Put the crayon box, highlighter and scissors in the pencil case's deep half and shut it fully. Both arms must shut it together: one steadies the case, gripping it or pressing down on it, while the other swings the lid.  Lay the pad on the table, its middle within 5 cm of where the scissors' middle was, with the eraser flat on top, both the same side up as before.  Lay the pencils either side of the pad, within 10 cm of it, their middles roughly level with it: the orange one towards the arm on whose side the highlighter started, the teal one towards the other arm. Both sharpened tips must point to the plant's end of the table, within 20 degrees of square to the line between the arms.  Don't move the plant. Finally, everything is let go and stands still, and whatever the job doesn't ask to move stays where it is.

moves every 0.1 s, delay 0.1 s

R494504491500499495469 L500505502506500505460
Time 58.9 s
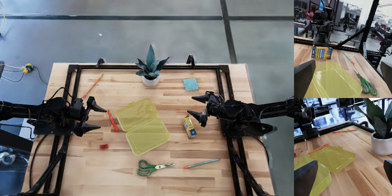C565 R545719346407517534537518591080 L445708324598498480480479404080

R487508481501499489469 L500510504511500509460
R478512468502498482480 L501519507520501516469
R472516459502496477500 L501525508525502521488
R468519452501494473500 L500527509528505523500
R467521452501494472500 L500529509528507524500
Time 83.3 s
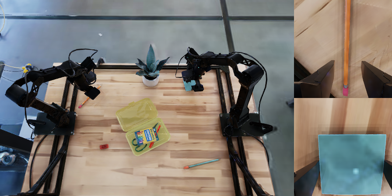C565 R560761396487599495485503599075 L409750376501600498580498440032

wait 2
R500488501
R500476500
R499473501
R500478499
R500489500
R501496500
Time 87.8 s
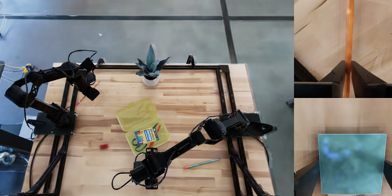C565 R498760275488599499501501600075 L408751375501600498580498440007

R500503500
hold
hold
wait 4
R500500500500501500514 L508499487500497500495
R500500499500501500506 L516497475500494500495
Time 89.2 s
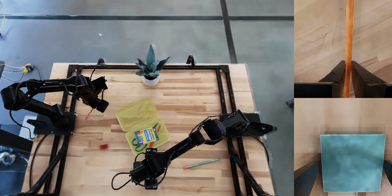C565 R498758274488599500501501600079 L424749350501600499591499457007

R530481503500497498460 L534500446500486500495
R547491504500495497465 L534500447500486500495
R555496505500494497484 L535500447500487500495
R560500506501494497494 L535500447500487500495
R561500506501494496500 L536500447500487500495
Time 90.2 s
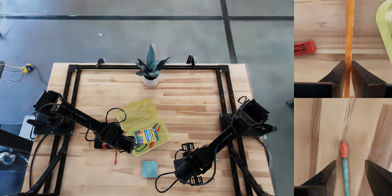C565 R551751280499600500482500598033 L459749296500600500600500502007

R544500505500495497500 L534503447500487500495
R527499503500497498500 L533504449500487500495
R515500501 L532505451500487500495
R505499500 L522513467500491500495
L512521482500495500495
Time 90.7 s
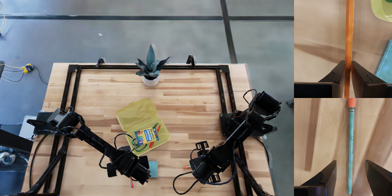C565 R564750281502600499478501597033 L473752272500600500597500523007

L505521494
L503516499
L500509501
L499504501
hold
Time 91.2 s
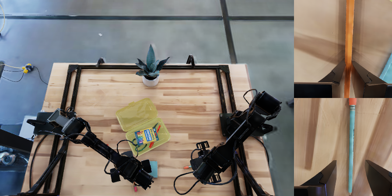C565 R564750281502600499478501598033 L475759271500600500597500524007

hold
hold
R499511502 L500501500501500500515
R499522503 L501501500501500500515
R499523503 L501500500500500500511
R500519501
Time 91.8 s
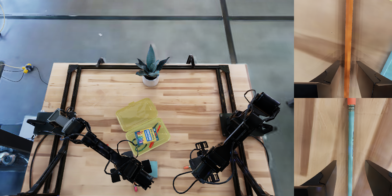C565 R564756281502600499478501598033 L475759270500600500597500524020

R500516500 L499490500
R500514501 L499479499
R500508500500500500467 L488479510501515498524
R500503500500500500467 L476485521502530495524
R500501501501500500480 L465494529503543493515
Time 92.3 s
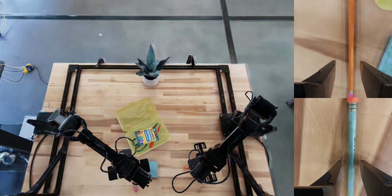C565 R564761282502600499478501598006 L470752275502600501600498505042

R500500500500500500495 L462499532504547492500
R500500500500500500495 L459502534506548493500
R500500500500499500495 L459503534508549493500
R500488500 L460502533510548493500
R500476500 L460503534511548494500
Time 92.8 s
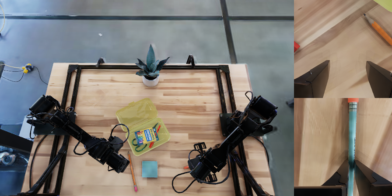C565 R563760281501600499478501598006 L450752291517599502569490429044

R500474500 L464502531511543494500
R500478500 L467502527510539495500
R500488499 L479501517507525497500
R500495500 L489500510504514498500
L496499504502505499500
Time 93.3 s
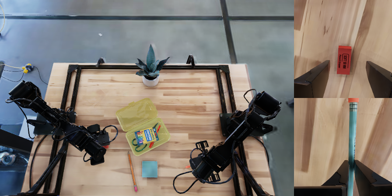C565 R564752281502600500478501597006 L437752302525597504521498402044

hold
hold
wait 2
R486500497500489500495 L502509500500501500500
R472500495500478500495 L502519500500503500500
R455501492500463500495 L501521501
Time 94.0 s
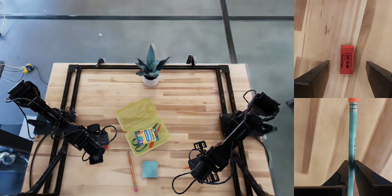C565 R558751280502600499464501593006 L437755302526596504518499402044

R444501489500454500495 L500518500
R439500488500449500495 L500509500499500500460
R439501488500449500495 L500503500500500500460
R440502488500451500495 L500500501500500500469
R442501488500451500495 L500500500500500500482
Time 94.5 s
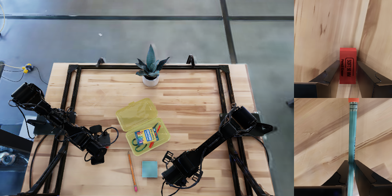C565 R528753275503600500407502536006 L437760302526596503517499401019

R460510493501465500495 L500500501500500500482
R476518496500479500495 L500500500500500500482
R490521497500492499495 L500489500
R497516498 L499477500
R500508500 L500474499
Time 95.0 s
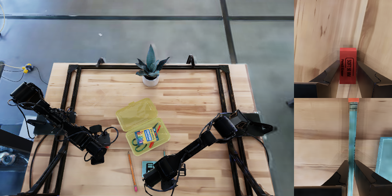C565 R516760274504600501400504501006 L437756302526596503517499401019

R500503500 L499478501
L501487500
L500496500
hold
hold
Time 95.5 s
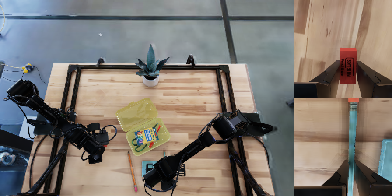C565 R516761274504600501400504501006 L437750302526596503516499401019

R501501500500500500515
R501500500500500500515
R501501500500500500512
hold
hold
hold
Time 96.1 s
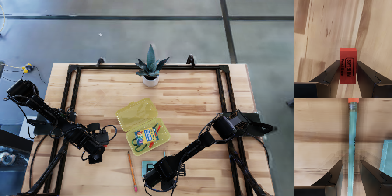C565 R516761274504600501400504501019 L437750302526596503516499401019

hold
L505500486
L510499470500502500490
R500489500 L524498458500504500490
R500478501 L535498454500504500490
R507473518507495504511 L548496457500504500490
R516475538515489507511 L553496464500504500490
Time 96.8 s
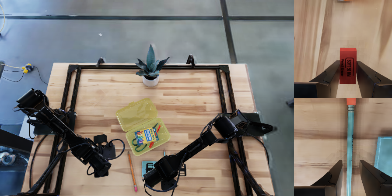C565 R517754275503600503400503500023 L451749283526596502512499401019

R522480554522484509507 L557497470500505500490
R524484560525483509500 L558498473500505500490
R526486563526483507500 L560497478500505500490
R526484563527483506500 L562497483500504500490
R524485559526485504500 L559498497500504501490
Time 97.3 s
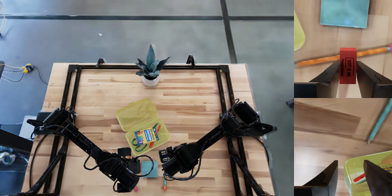C565 R529744305483590541405496470030 L481749271526597500504499400019

R522486554525487504500 L557499510500504501490
R515490536517491502500 L539509513500503500490
R509494521510495501500 L522517509
R503498508503498500500 L507520502
R501500503 L502517501
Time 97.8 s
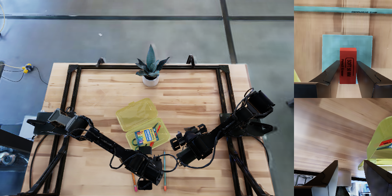C565 R536739321474576559410503456030 L498754275526597499500499400019

L500509501
hold
hold
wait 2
L499500500500501501516
L500499500500501500516
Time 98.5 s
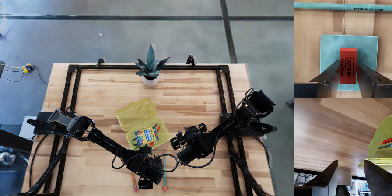C565 R536739321474576559410503456030 L498756275525597499500499400020

L500499500500500500513
hold
hold
hold
hold
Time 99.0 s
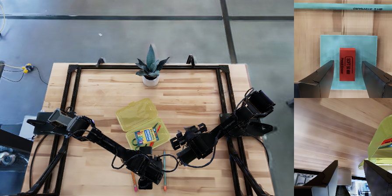C565 R536740321474576559410503456030 L498756275525597499499499400033

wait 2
R490503498 L500491500
R480506497 L500481500
R471509495 L486479492500499497537
R467511494 L472482485501498493537
R474509495 L454493480502497490525
R482506497 L446499480502496488506
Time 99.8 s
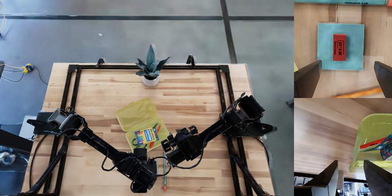C565 R523744319473576559410503456030 L488748270533595501501501400070

R492503498 L443503497501496487500
R498502499 L444503512501496486500
L448505530502496487500
L452505538502496487500
L460505546501496487500
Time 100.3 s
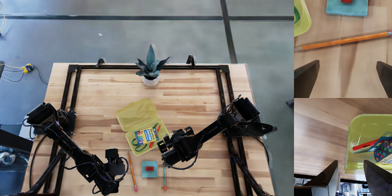C565 R521745318474576559410503456030 L460750277553585506508503400070

L465504550501496486500
L480504556500496486500
L491504560501496486500
L505502559501497487500
L514501553500498488500
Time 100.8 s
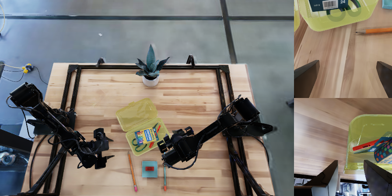C565 R522745318474576559410503456030 L451751304571569511515501401070

L514500538500498491500
L510500524500499494500
L505499510
L501500504
hold
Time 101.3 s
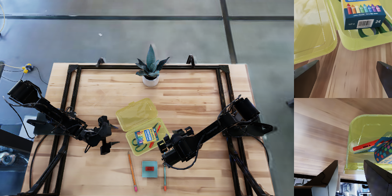C565 R522745318474576559410503456030 L456751315577563512516499401070

hold
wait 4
R498506505 L505507502
R497513511500502500500 L509515503
R497517512 L508516502
R497516508 L504514501
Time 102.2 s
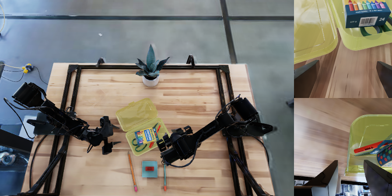C565 R521749321475576560409503458030 L459755316577562512517499401070

R498514506 L501509500
R498513506 L501503499
R499508504500500500470
R500503501500500500470
R500500499500500500482
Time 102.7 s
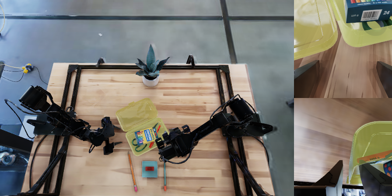C565 R520754324474576559410503457002 L459758317577563512516499401070

hold
hold
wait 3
L505500502
L509500505
L509496508
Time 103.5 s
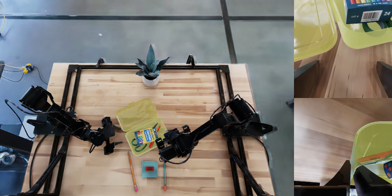C565 R520754323474576559410503457002 L460758317577563512516499401070

L506494509
L503491511
L501488511
L499482513500498500500
L497479515
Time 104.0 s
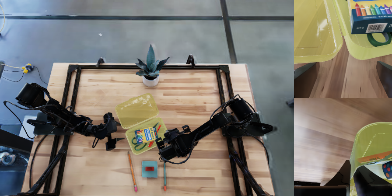C565 R520754324475576560409503458002 L462753322577563512517499401070

L498474515500494500500
L499472513500491500500
L503470508500487499492
L505470505500485500492
L508469499500487499479
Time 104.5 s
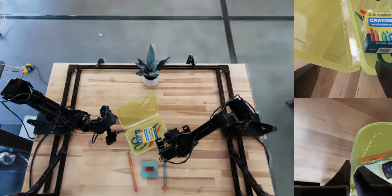C565 R520754324475576560409503458002 L462739328573563525533499406063

L509471495500490500483
L509477489500494500490
L509480485
L509488481502501500500
L510493480503502501500
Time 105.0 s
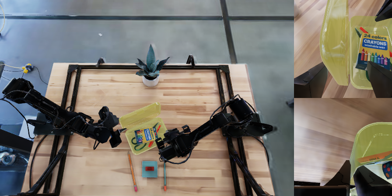C565 R520754324475576560409503458002 L467728322571563533542500409047

L510500479505503502510
L510502478505504503510
L509507480508505504506
L510509481509505505500
L508511484509505505510
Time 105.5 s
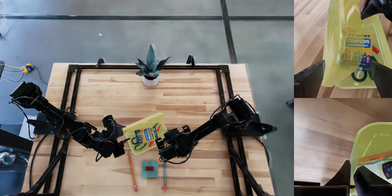C565 R520754324475576560409503458002 L472730312570563535535513407056

L506512487508504505510
L505512490508504504507
L505510493507503503500
R500500500500500500521 L504511495507503504500
R500500500500500500521 L503510494507503504500
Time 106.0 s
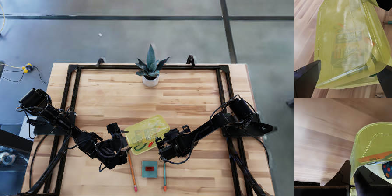C565 R520754323475576560409503458006 L474736306567563538527527408066

R505489491500500500516 L503512494508503505500
R509477483 L503512494508504505500
R522469481500500500529 L502513496508504505508
R532467485500500500528 L500513496508504505508
R532477493500500500518 L497512495506504504505
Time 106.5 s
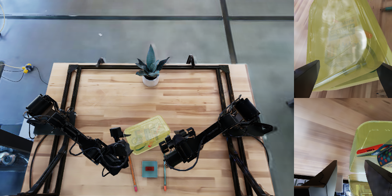C565 R527743316474576560410503457047 L475742304565563542518542411073

R525487500 L495508494504503502500
R513496503 L492507495502502502500
R504499501 L490504495
L489503495
L489501495
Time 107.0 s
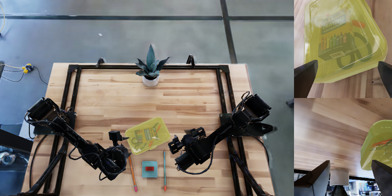C565 R534739316474576560410503457050 L471745301564564542513545412074

L494500498
L498499500
hold
hold
hold
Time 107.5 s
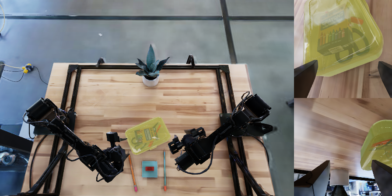C565 R534739316474576560410503457050 L470745300564564542514545412074

hold
R510500505 L495493497
R519499509 L489485495
R521500510 L485478492
R517500508 L482475493
R509501505 L487479493
R503501502 L491486495
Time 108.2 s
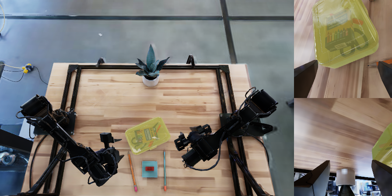C565 R542739320474576560410503457050 L463735297564564543514545412074

L496494498
L499497499
hold
hold
hold
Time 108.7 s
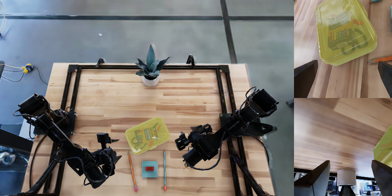C565 R542739320474576560410503457050 L462734296564564543513545412074

hold
hold
hold
hold
hold
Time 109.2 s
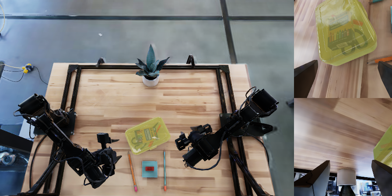C565 R542739320474576560410503457050 L462733296564564543514545412074

hold
hold
hold
hold
hold
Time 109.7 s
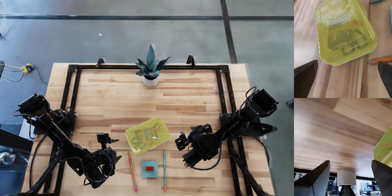C565 R542739320474576560410503457050 L462733296564564542514545412074

done
